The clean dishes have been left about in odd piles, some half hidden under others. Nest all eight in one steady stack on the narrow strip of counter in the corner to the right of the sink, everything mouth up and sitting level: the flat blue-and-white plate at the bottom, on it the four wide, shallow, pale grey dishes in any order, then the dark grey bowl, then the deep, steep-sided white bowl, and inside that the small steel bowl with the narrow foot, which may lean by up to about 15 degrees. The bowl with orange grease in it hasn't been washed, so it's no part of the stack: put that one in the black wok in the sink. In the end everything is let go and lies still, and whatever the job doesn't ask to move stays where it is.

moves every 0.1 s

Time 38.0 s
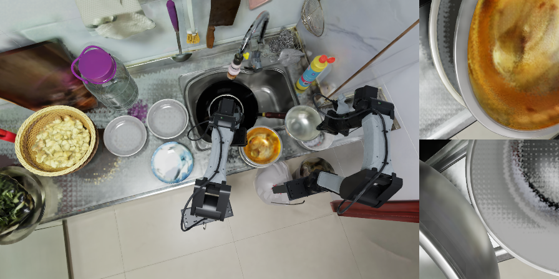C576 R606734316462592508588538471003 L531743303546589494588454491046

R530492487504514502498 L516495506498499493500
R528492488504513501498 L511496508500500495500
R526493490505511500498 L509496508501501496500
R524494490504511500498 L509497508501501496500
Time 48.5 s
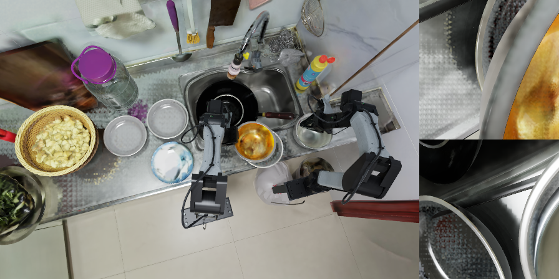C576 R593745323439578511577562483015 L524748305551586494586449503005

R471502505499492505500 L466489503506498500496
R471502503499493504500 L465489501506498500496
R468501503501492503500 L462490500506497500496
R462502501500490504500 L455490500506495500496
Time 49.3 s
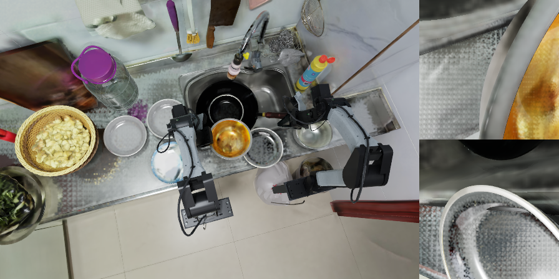C576 R571747324432573497573568502015 L500746305553585503584448515005

R472504495498494501500 L465493494504495501496
R473505492497494501500 L466494491504495502496
R470506492498493500500 L464495489504493502496
R464507489498491500500 L458495486503490502496
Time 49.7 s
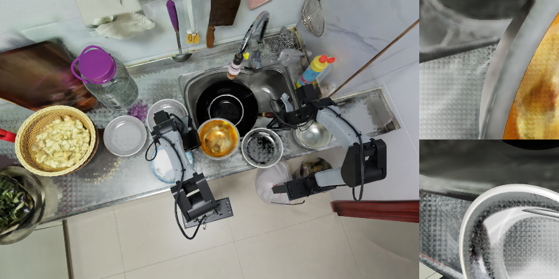C576 R560748321431572489571570509015 L488746303552585510582448523005

R473505492498494500500 L468495487502493502496
R473504493498495500500 L469496485502493502496
R469504494500495500500 L466496484502491501496
R462504491500493501500 L460496481502488501496
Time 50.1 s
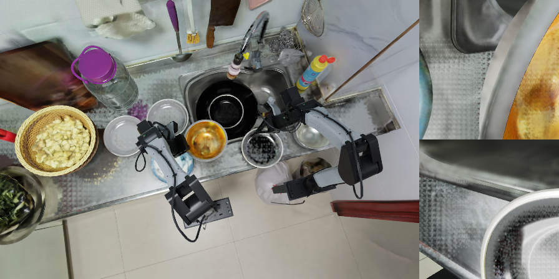C576 R549750317431571482569571515015 L476746298550585517578448533005

R473502494499495500500 L470496484502492502496
R473502496499496500500 L471497484502492502496
R467500499501496502500 L468497481501490501496
R460500497501495503500 L461498478501487501496
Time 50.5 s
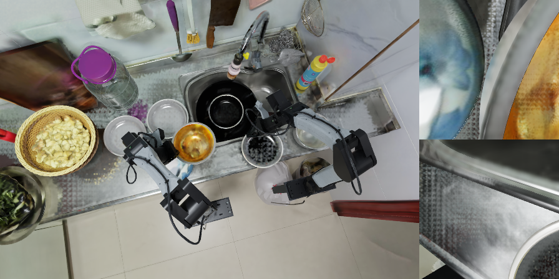C576 R539753313432569476567572519015 L466745293546585524574448543005

R470499498500497502500 L470499483501490501496
R470499498499498502500 L472500482500491501496
R465498499500498503500 L470500480500490500496
R458499496500497503500 L462501476500488500496
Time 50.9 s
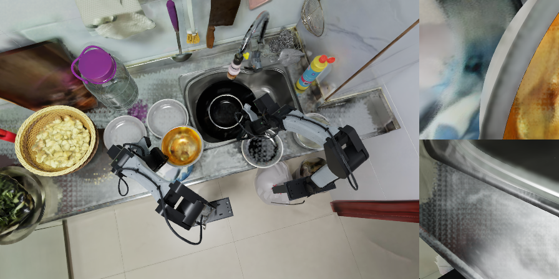C576 R528755310432567472563574522015 L455746288542585531567448553005

R468499497499498502500 L471501480500491501496
R468499498499499503500 L472501480500491501496
R465499499500500504500 L470501478501491501496
R458500496499499505500 L463502474501488500496
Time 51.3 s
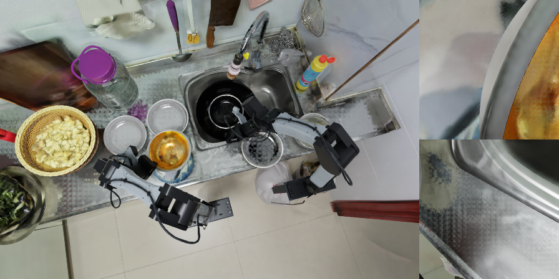C576 R517756308430564469559577524015 L444747282537585536560448561005

R468499497498500503500 L473501479500491500496
R468500497498501503500 L474501479500492500496
R464499498499502504500 L472501478500491500496
R458500495498501505500 L465503473500489500496
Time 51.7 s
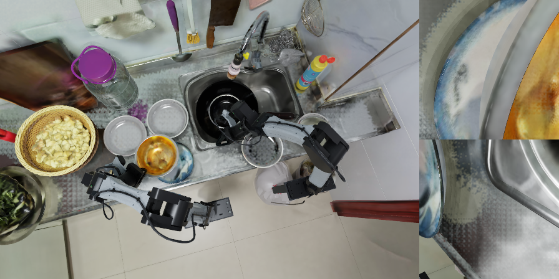C576 R507757305427560466555580524015 L434748275533585540552448568005

R468500497498501503500 L474502478500492500496
R467501498497502503500 L475502477500493500496
R463500498498502504500 L473502475500492500496
R457500495498501505500 L467503471500490500496
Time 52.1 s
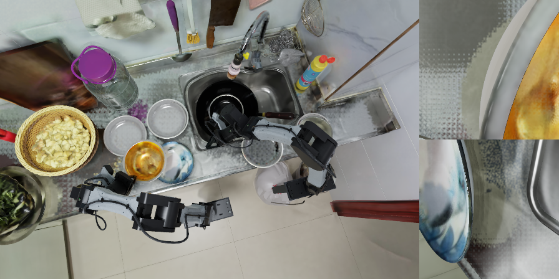C576 R496759302425555464551583522015 L424749268528586544544448573005

R467500496498501503500 L476503476500492499496
R480499501 L476503476500493499496
R489496506 L474503475500492500496
R492495508502502501500 L468504470500491500496
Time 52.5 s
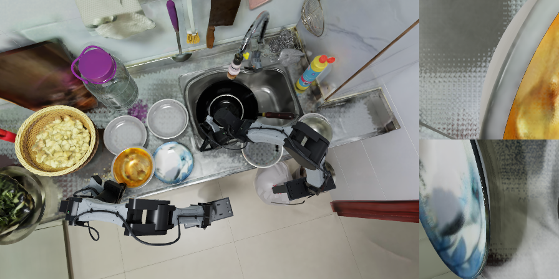C576 R491760300424554463550584519015 L414750261523586546536448577005

R492495507502502502500 L476503475500493500496
R493496507502502502500 L477504476500493500496
R493496506 L478504477500493499496
R495498506 L477504477500492499496
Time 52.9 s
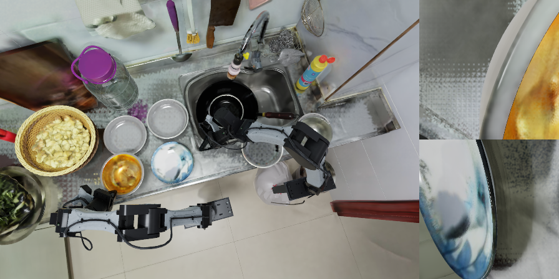C576 R491760300424553463549585519015 L405752255519586548531449580005

R495498505 L481505479500492499496
R495498506 L487503483500494499496
R495498506 L492505488500495498496
R495498505 L496508491501496498496
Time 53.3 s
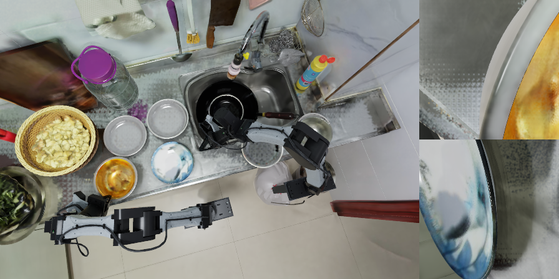C576 R490760300423553463549585519015 L400754251516586549527449581005

R495498505 L498510492501497498496
R495498506 L498510492501497498496
R495498505 L499510493501497498496
R495498505 L499510493501497499496
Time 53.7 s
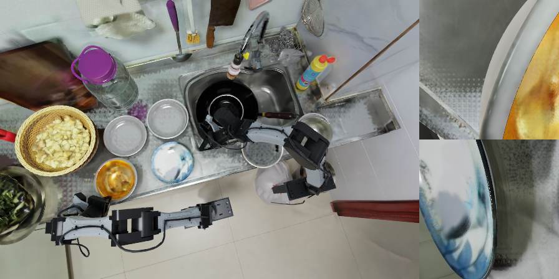C576 R490760300423553463549585519015 L399756250517586549526449582005

R495498505 L500510494501497499496
R495498505 L502509494501497497496
R495498505 L506508495501497496496
R495498505 L506507495501497496496
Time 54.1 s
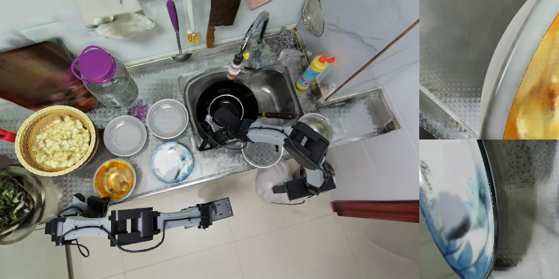C576 R490759301423552463549585519015 L398757249515586549527449582005

R495498505 L506506495501497496496
R497499504 L506506495501498496496
R498500504 L506505495501498496496
R498500503 L506506495501498497496
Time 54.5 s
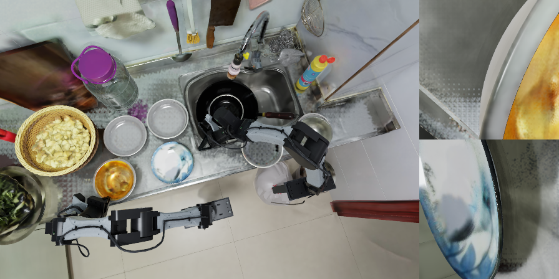C576 R490759301423552463549585519015 L398758249515586549526449582005

R498501503 L504505495501498497496
R498500503 L505504495501498497496
R498500503 L505504495501498497496
R498500503 L504504495501498498496
R498500503 L504504495501498498496
R498501503 L505504495501498497496
R498500503 L506504495501497497496
R499501502 L505504495501497497496
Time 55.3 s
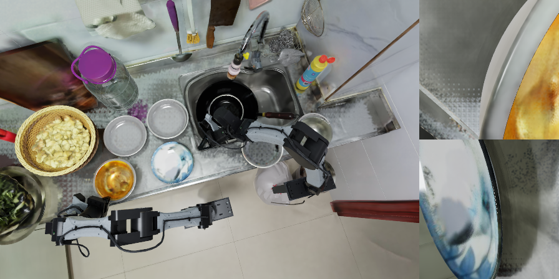C576 R489759301423553464549585520015 L398758249515586549526449582005

L506504495501498497496
L506504495501498497496
L506504495501498497496
L506504495501498497496
L506504495501498497496
L506504495501498497496
L506504495501498497496
L505504496501498497496
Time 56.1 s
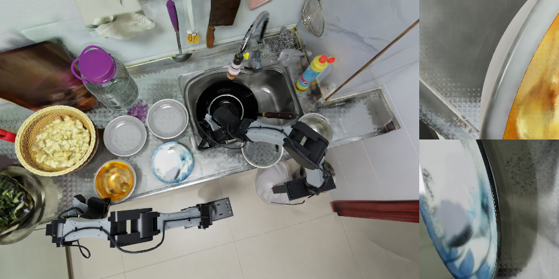C576 R489759302423553465549585520015 L398758248516586549525449582005

L503502499
L502501501
L502502501
L502501501
L502501501
L501501501
R493506496500500500531 L502504494
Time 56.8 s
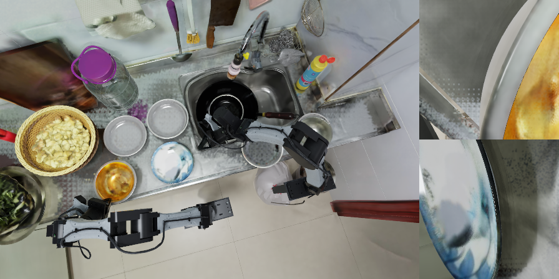C576 R489759302423553465549585520023 L398758248516586549524448582005

R486512492500500500531 L502506487
R481517488500500499514 L502513488
R481517487 L503518493
R483512491 L504515499
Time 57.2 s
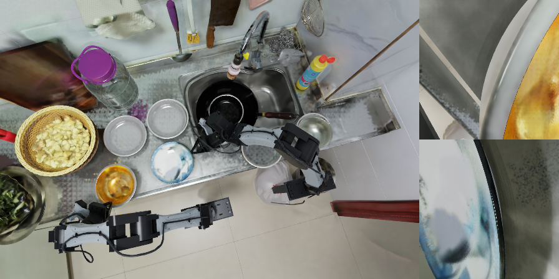C576 R483764298423553464548585521045 L399762244515585550521448583005

R484508494 L504509501
R490504497 L502504501
R491504497 L501503501
R492504497 L502502501
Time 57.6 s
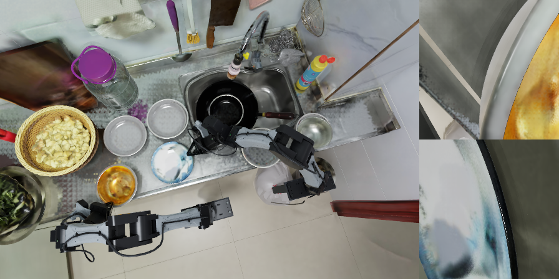C576 R478766296423553465548585521045 L399763244516585550522448582005

R491505497 L502502501
R495504497 L501502501
R495503498 L501502501
R495503498 L501502501
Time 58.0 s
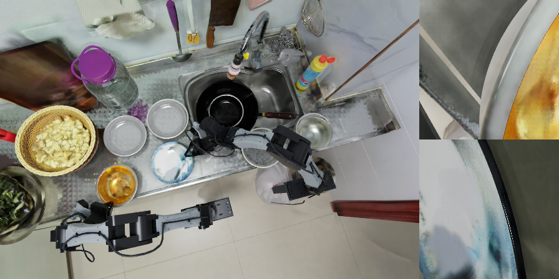C576 R476767295423553465549585521045 L399763244516585550522448582005

R493503497 L501502501
R493504496 L501502501
R495503497 L501502501
R498502499 L501502501
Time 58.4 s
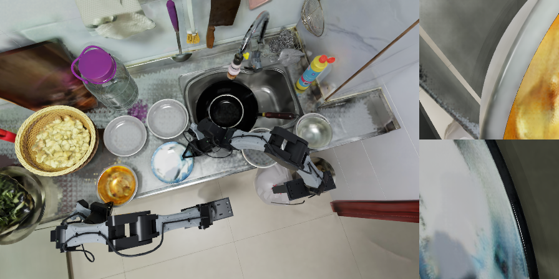C576 R474767294423553465549585521045 L399763244516585550522448582005

L501501501
hold
hold
hold
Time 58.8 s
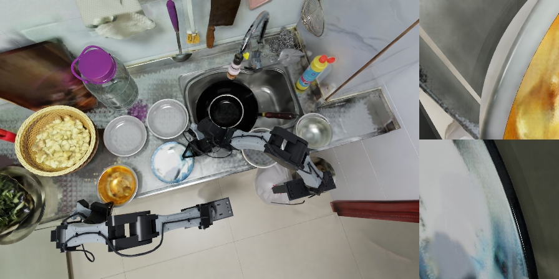C576 R474768294423553465549585521045 L399763244517585550523447582005

R502504501500500499460 L500500501500500500522
R503507502500500499460 L500500502500500500522
R504508502500500500479 L500499501500500500515
R505505502499499501494 L501498500
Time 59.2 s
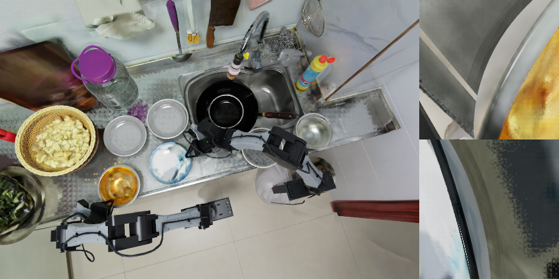C576 R474770295423554466550584521006 L399763244517585550523447582026

R506504501499499500495 L499487494
R506502500499499500495 L497477489
R506502499 L492468483
R506502499 L486464479498501505500
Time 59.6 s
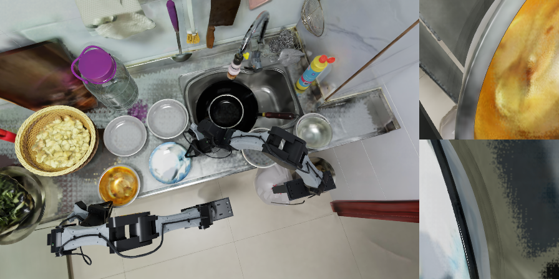C576 R474770295423554466550584521006 L400756242519584551521446581026

R506487499 L494472491497507510500
R507472499 L502481505495513515500
R506470499 L506486508495512512500
R514463503 L510482512494513513500
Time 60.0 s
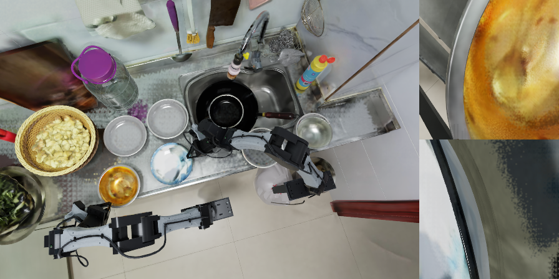C576 R476769294425556465553582519006 L400753243516586549532448579026

R522456508501498504495 L510483515495514515500
R528452511501498505495 L512486516495514514500
R532450514502497508495 L512486515495514514500
R534450513502496510495 L511487514496514513500
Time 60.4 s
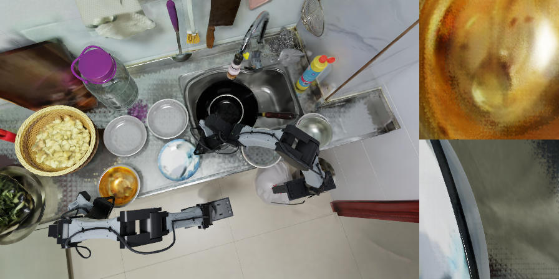C576 R486764298427560466557580517006 L404752248511588546548455575026

R538452509502494510495 L511487514496514513500
R528457505502494510495 L508488510496511511500
R529458504502493510495 L508488509496511511500
R533458504501493510495 L507489509496512512500
